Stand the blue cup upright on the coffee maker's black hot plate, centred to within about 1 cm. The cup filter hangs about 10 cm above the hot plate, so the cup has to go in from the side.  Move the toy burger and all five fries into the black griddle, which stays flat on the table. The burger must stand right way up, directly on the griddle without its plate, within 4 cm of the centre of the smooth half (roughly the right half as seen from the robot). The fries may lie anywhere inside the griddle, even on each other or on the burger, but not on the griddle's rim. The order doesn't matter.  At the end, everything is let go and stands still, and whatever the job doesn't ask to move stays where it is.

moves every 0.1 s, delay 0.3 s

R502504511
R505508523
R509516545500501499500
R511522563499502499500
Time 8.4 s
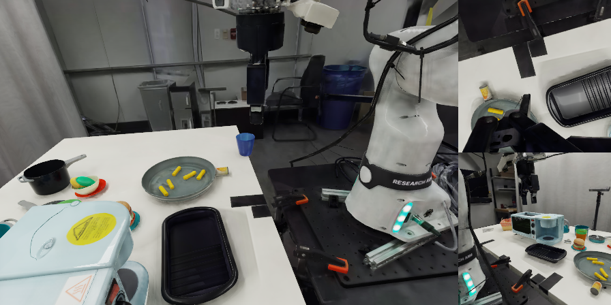C528 R511535353503599511481511402088e627443346

R514527577498511496500
R516530583496519492500
R516531581493529487500
R513531578490537483500
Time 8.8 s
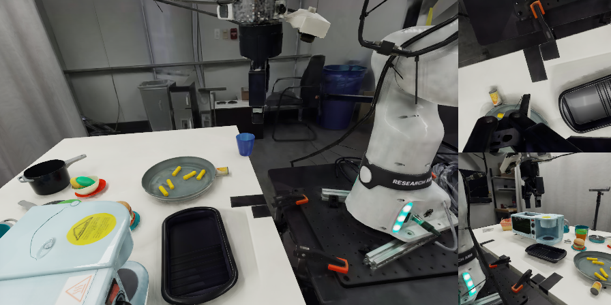C528 R514540365504599511479511403088e625442345

R509527574487542481500
R505526571485545480500
R504525567481546480500
R504524566479547481500
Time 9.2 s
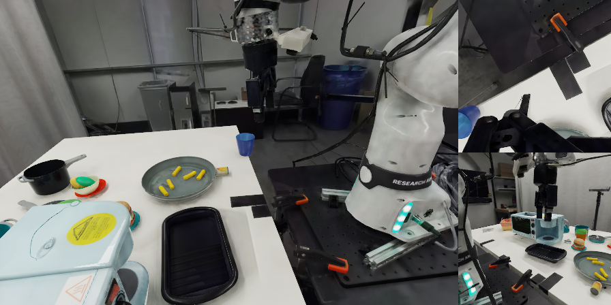C528 R521548386515599500453507412088e613437344

R504523566478547484500
R504523567477547486500
R504523566476547489500
R504523566475547491500
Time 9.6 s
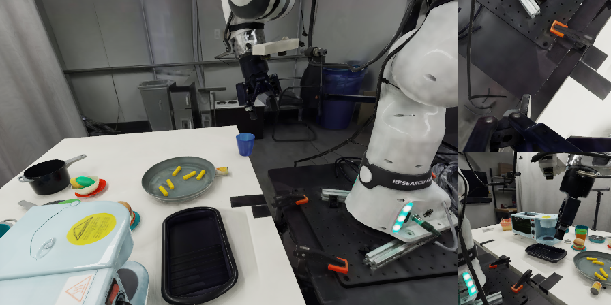C528 R524555404523593473420503441088e588431355

R503523567475546495500
R503523568474545498500
R502524568475544502500
R502524569475544505500
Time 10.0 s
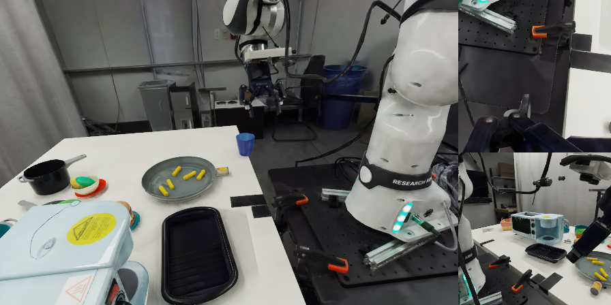C528 R527561421509582444401501485088e566436372

R503526571477544508500
R503527572477544509500
R503530576480540510500
R503533580482536511500
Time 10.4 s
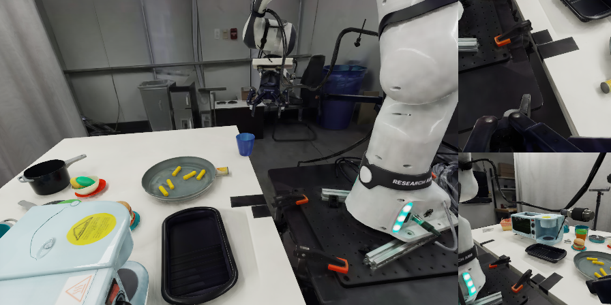C528 R529568438475566429406499533088e556449393

R499533571487525509500
R495532560490516507500
R489528540493508504500
R483522526495503502500
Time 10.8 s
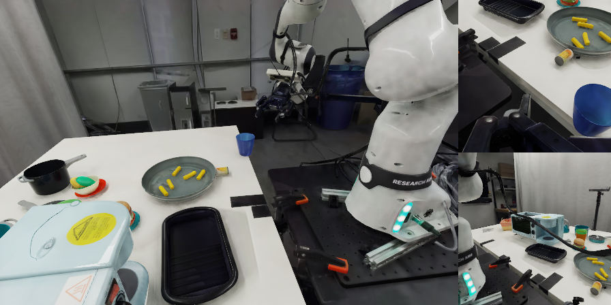C528 R532577459439550438428498570088e560465412

R482515513496500501500
R484509507497500501500
R488504505
R492502504
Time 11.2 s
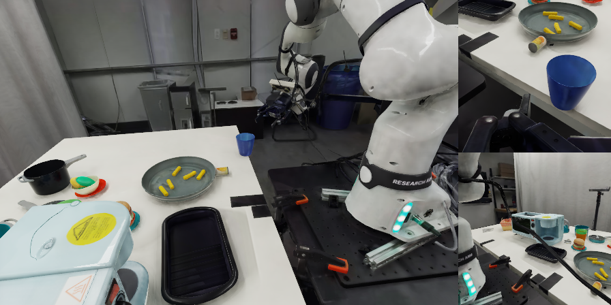C528 R531587469431544443436499577088e563477421

R494500505
R495500506
R495499506
R496500506
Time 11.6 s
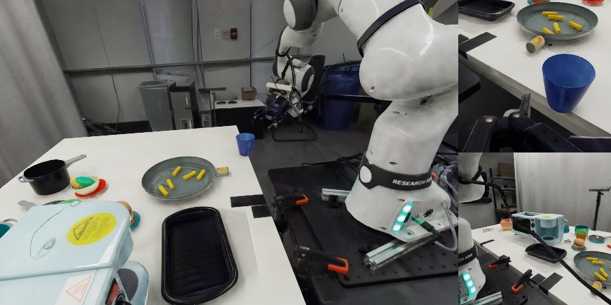C528 R528589469431543442435499576088e562480422

R496500506
R496500506
R496500506
R496499506
R496500505
R498500504
R499500503
R499499503
R499499503
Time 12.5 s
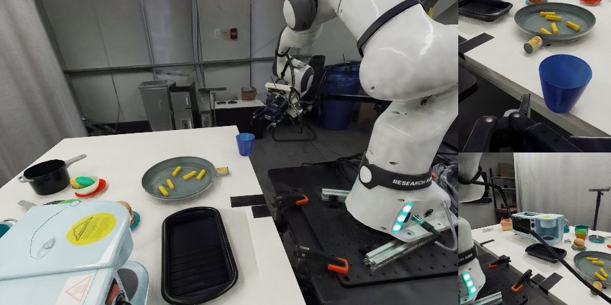C528 R527589470430542442436499577088e562480422

R499499502
R499499502
R499499502
R499499502
R499499502
R500499502
R500499502
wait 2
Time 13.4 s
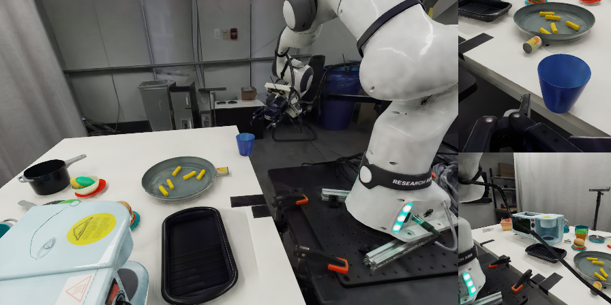C528 R527589470430542442436500577088e562481422

hold
R501498500
R496505496
R490513491
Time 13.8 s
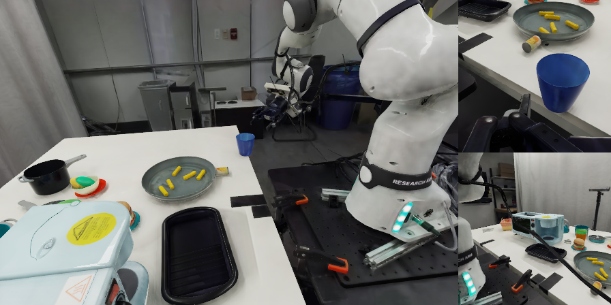C528 R527590470430543442436500577088e562481422

R483524485
R478533481
R475537477
R474536474
R477529475503499498500
R480521477503499498500
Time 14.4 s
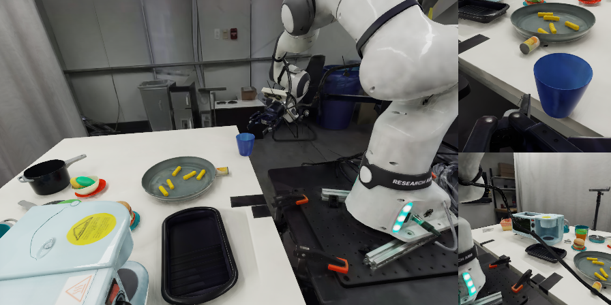C528 R522595467429540442436501577088e561484423

R486514482504500499500
R490510485504500499500
R494507488504500499500
R497506489503500499500
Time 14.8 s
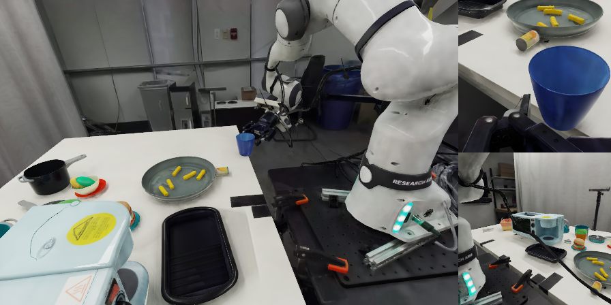C528 R514603461430540441436502577088e557487423

R499504491503500499500
R500503492504500499500
R501503493504500499500
R501503493504500499500
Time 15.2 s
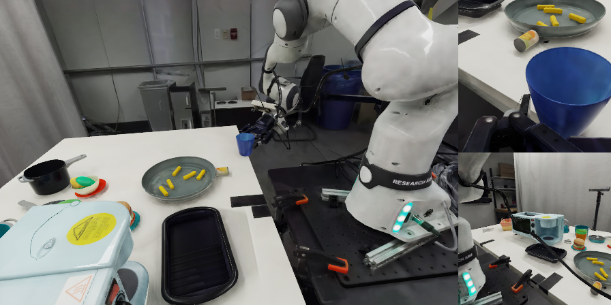C528 R511604459430540441436502577088e555487422

R501502493504500499500
R501502493504500499500
R501502493504500499500
R501502493504500499500
R501502493503500499500
R501500493
R501498494
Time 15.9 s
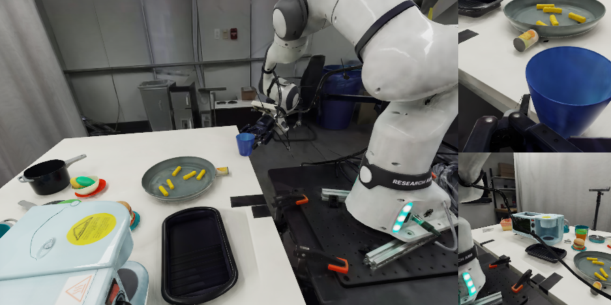C528 R511605459430540441436502577088e555487422

R502497496
R503497497
R503497497
R502498498
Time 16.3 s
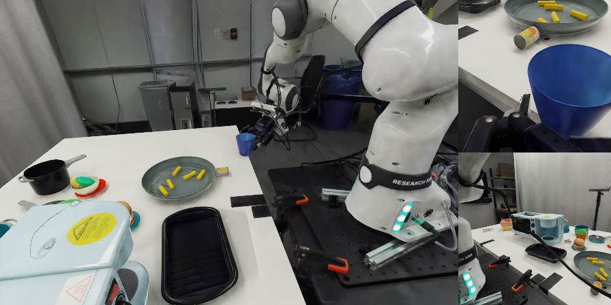C528 R511606458430541442436501577088e554486422

R501499498
R501501499
hold
hold
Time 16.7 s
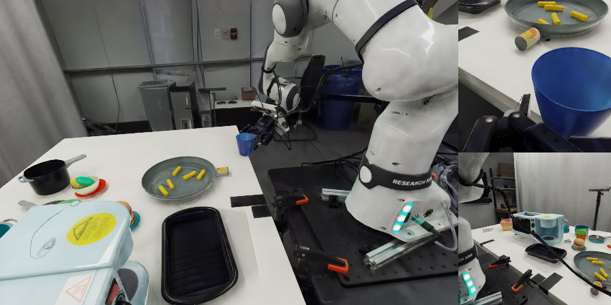C528 R511605458430542442437501577088e555484421

hold
hold
R501501500501499500460
R501501500501499500460
R501501500500499500460
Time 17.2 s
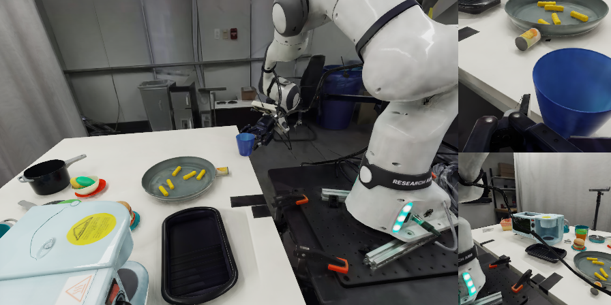C528 R511605458430542442437501577088e554484421

R501501500500500500460
R501501500500500500460
R501501500500500500460
R501501500500500500460
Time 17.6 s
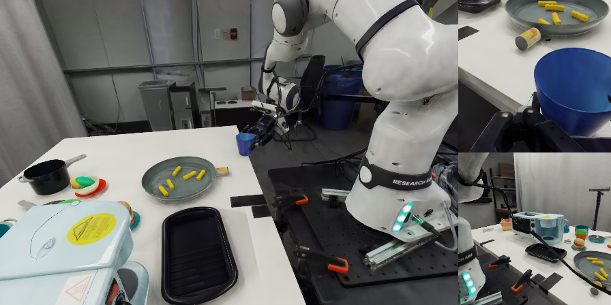C528 R511605458430542442436500577069e554484421

hold
R501493500
R501484500
R496470489
R490457477
R481455457
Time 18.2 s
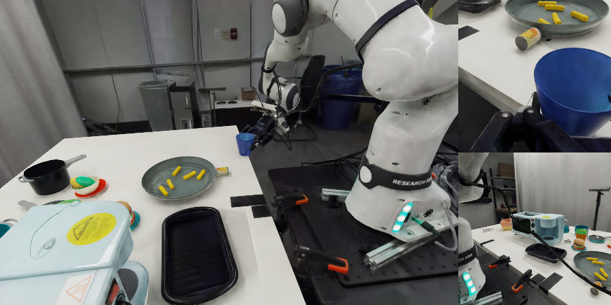C528 R511605458430542442436500577069e554483421

R475458442
R471467430
R469474425
R469479423500502499490
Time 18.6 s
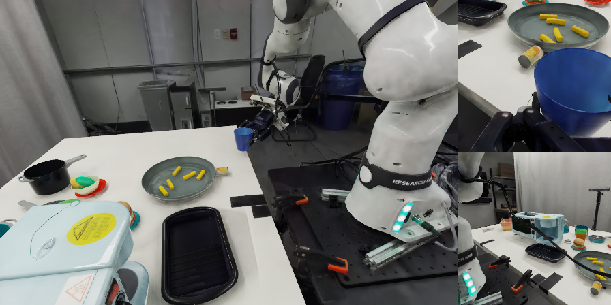C528 R508596452430541442436499577069e553475416

R469482424500503500490
R470483425500503500490
R470484426501503500490
R470485427501503500490
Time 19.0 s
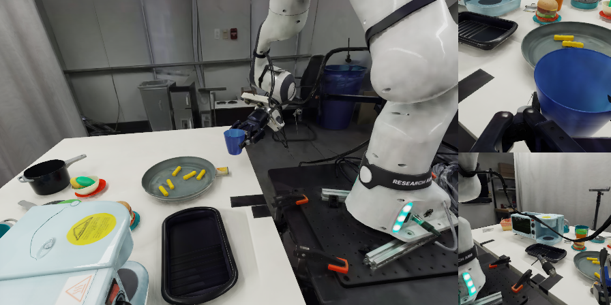C528 R498590431430542442436501577069e549462405

R469486428501503500490
R469487429
R469488430501502500490
R468490431
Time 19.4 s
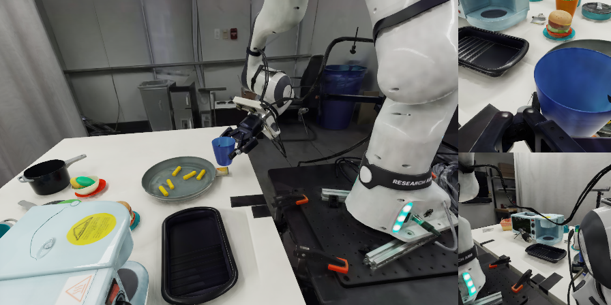C528 R489588409429542443438501578069e548453394

R468491431501502500490
R467492431
R467494432501502500490
R466496433
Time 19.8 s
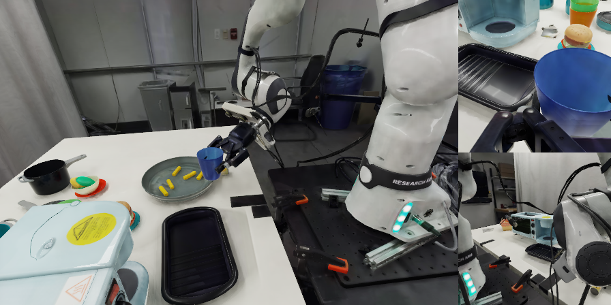C528 R479586388428542445439501580069e547448384

R465498433
R464502435
R464505437501501501490
R467508448
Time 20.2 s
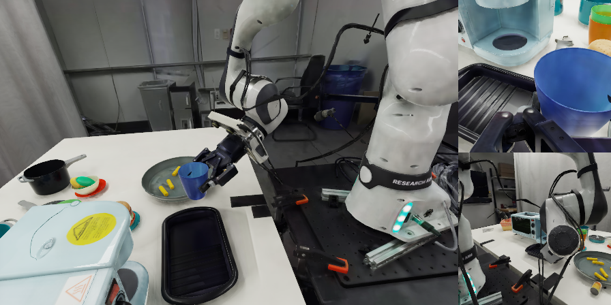C528 R470586366427543446441501581069e544445375

R470511457
R474514470
R475515479
R476514486
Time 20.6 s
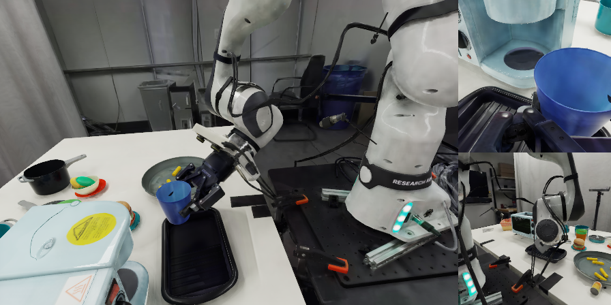C528 R462587347427543447442500581069e540445368

R478513489
R479510492
R480508493
R482506495
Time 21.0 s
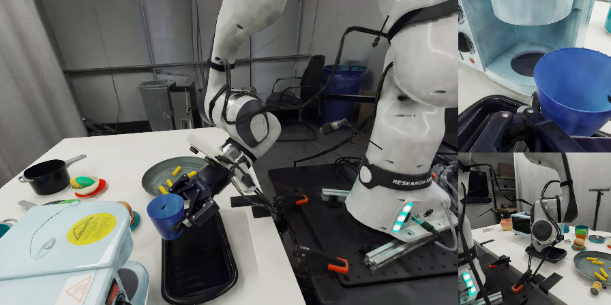C528 R459590340427543448442500581069e536447366

R484504496
R485503497
R485503497
R485502497
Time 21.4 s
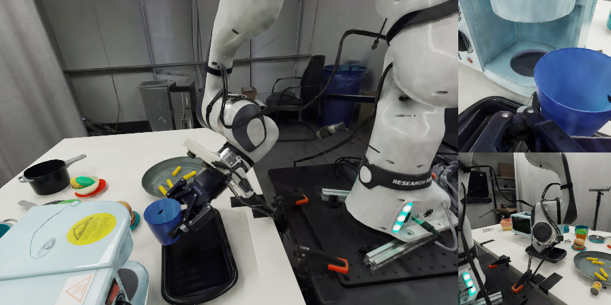C528 R458592338427543448442500581069e534449366

R485502497
R485502497
R485502498
R485502498
R487503498
R490503498
R491502499
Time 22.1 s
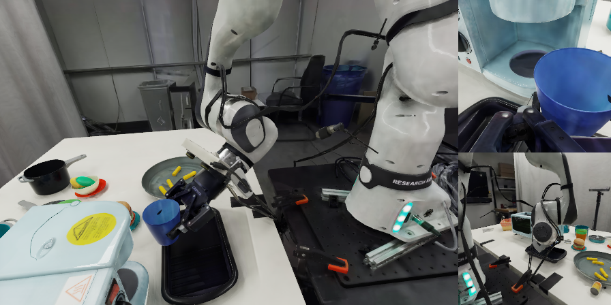C528 R457592338426543448442500581069e534449366

R491502499
R491501499
R491501499
R491501499
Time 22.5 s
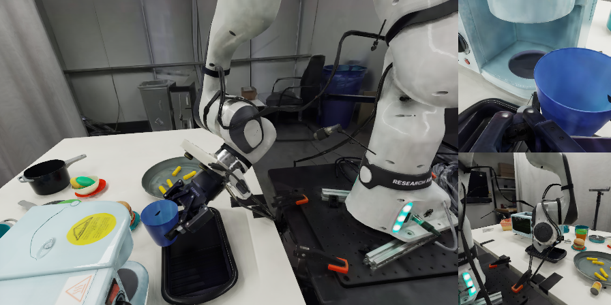C528 R456592338426543448442500581069e533450366

R491501499
R491501499
R493501499
R495502499
R498501500
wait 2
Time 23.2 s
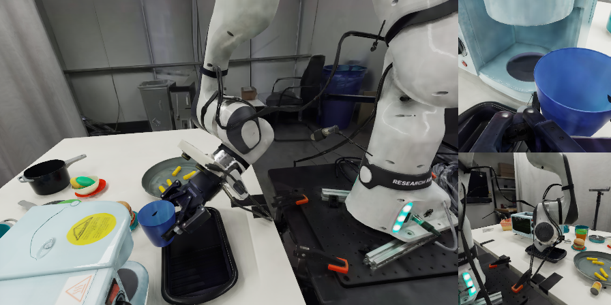C528 R454592338426543447442499581069e533450366

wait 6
R495500494
R490500486
R485500476
R482501469
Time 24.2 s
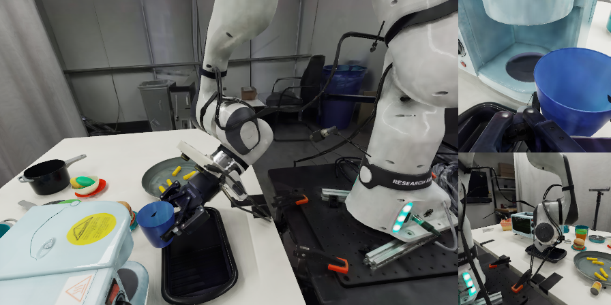C528 R454593337426543448442500581069e532451366

R480502464
R479503462
R479504463
R479504464
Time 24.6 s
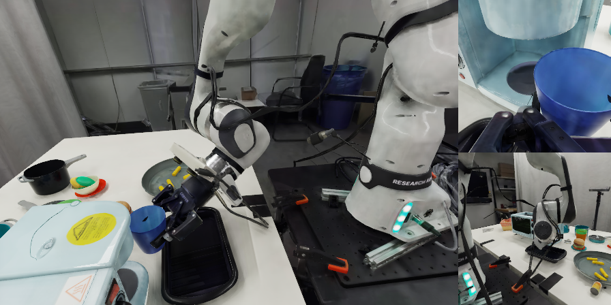C528 R450592332426542448443501582069e531451364

R481505468
R483505472
R486505477
R488505481
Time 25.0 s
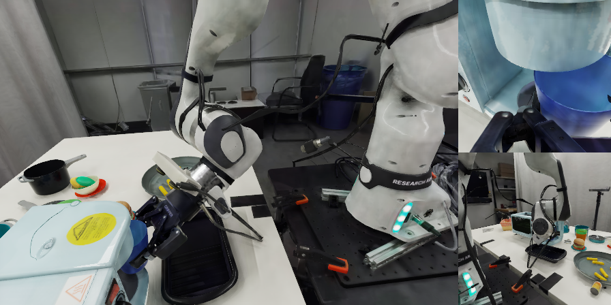C528 R444591321426542448443501582069e528453360

R490505485
R492505487
R494507490
R495508492
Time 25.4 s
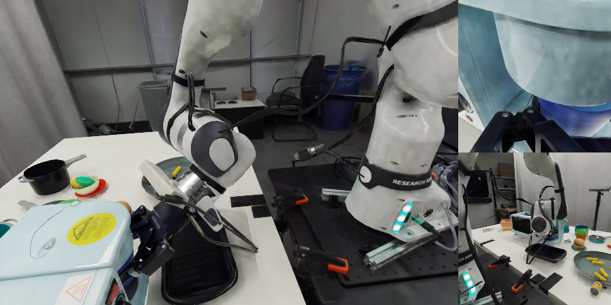C528 R440592314426542447443501582069e526454358

R497509494
R497509496
R498507497
R499505497
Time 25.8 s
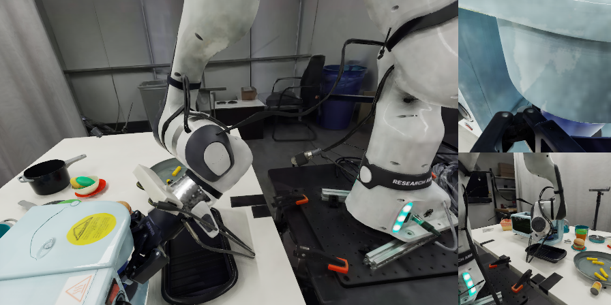C528 R438592311426542447443501582069e525456357

R499504498
R499503498
R499502498
R499502498
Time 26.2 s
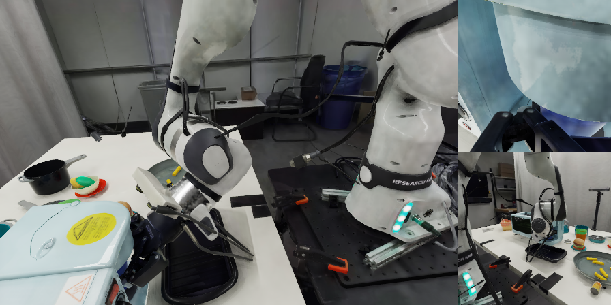C528 R438594311426542447443501582069e524457357

R499503498
R500503498
R500503498
R500503498
R500502498
R500502498
R500502498
R499502499
R499502499
R499502500
R499502501
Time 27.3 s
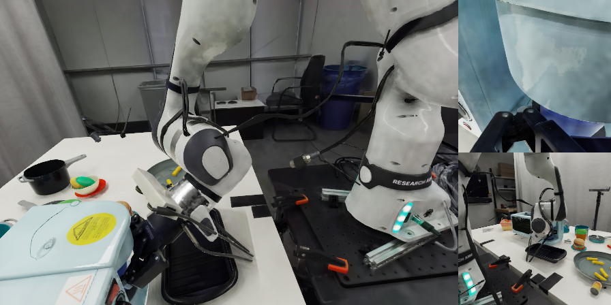C528 R438594311426542447442501582069e524457357

R500502501501500500514
R500502502501500500514
R500502502501500500514
R500502502500500500507
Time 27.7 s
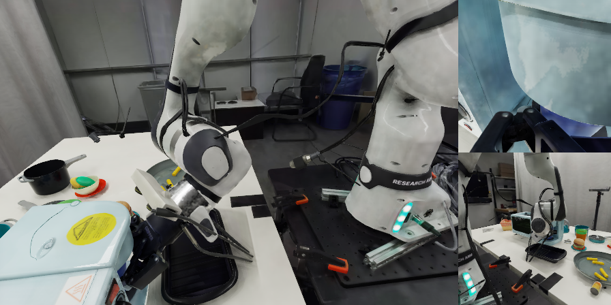C528 R438594310426542447442501582069e524457356

R506501507
R512500512
R525497523
R537493531
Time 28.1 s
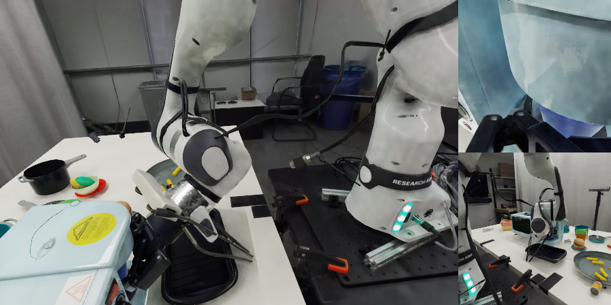C528 R438594310426542447442500582082e524457357

R545482537
R549471540
R546461536499499503500
R544456530498499503500
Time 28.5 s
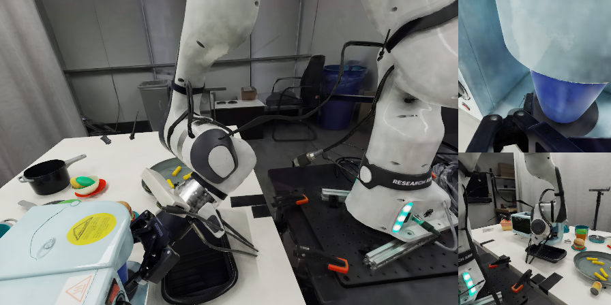C528 R442597316427544449443501582082e525456358

R537458521497498502500
R531462514497498501500
R523471507497499501500
R517478502496499501500
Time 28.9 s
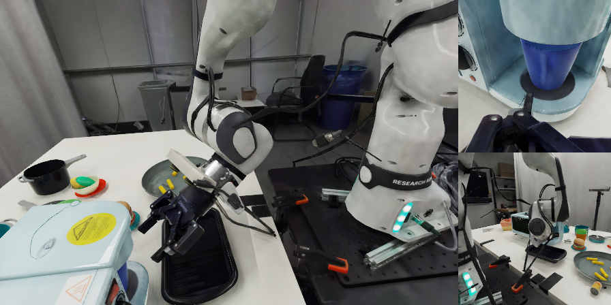C528 R452592327426545449443498582082e532450361

R513485499496499501500
R511488499496499501500
R510490499496499501500
R509490499496499501500
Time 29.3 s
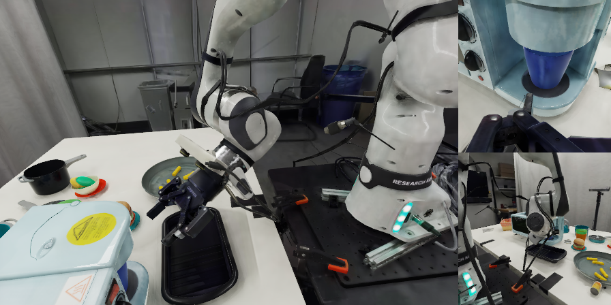C528 R456586330426545449443498582082e539444360

R509490499496499501500
R509490499496499501500
R509490499496499501500
R509490499496499501500
R508491501497499500500
R505492502
R503494501
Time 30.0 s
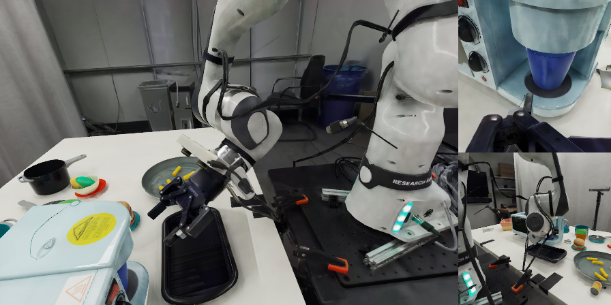C528 R457585329426544448442499581082e539444360

R501496500
R501497499
R500498499
hold
